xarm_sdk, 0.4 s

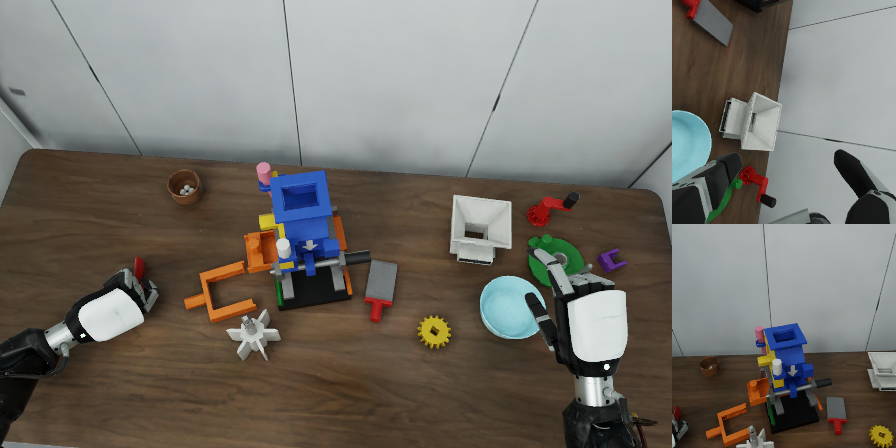R 404 -315 250, 74 38 -55, 54 15 83, 71, tips -13 110 183, -9 201 178, -16 123 108, -30 128 112, -51 130 118. L 429 352 19, 78 11 -61, 15 -99 0, 11, tips 43 146 165, 42 174 161, 39 129 100, 54 131 101, 76 130 103. Camera 102 -56 1005, 44 4 -90, 8 -100 0
right.set_servo_cartesian([403.8, -315.0, 250.4, 123.5, -5.1, 113.7])
right.set_gripper_position(621)
right.move_thumb(-13.4, 110.5, 183.1)
right.move_index(-8.8, 201.3, 177.8)
right.move_middle(-16.2, 122.8, 108.5)
right.move_ring(-29.8, 128.3, 112.1)
right.move_little(-51.0, 129.9, 118.1)
left.set_servo_cartesian([429.4, 351.6, 18.6, 179.6, -52.3, 8.8])
left.set_gripper_position(95)
left.move_thumb(43.2, 145.5, 165.5)
left.move_index(41.9, 173.9, 161.2)
left.move_middle(39.4, 128.6, 100.3)
left.move_ring(54.3, 130.8, 101.3)
left.move_little(76.0, 130.2, 103.0)

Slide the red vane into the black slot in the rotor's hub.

right.set_servo_cartesian([403.7, -314.9, 250.5, 123.5, -5.1, 113.7])
right.set_gripper_position(664)
right.move_thumb(-13.2, 111.1, 183.1)
right.move_index(-8.8, 201.1, 177.9)
right.move_middle(-16.2, 122.9, 108.4)
left.set_servo_cartesian([430.4, 352.5, 20.1, 179.6, -52.3, 8.9])
left.set_gripper_position(0)
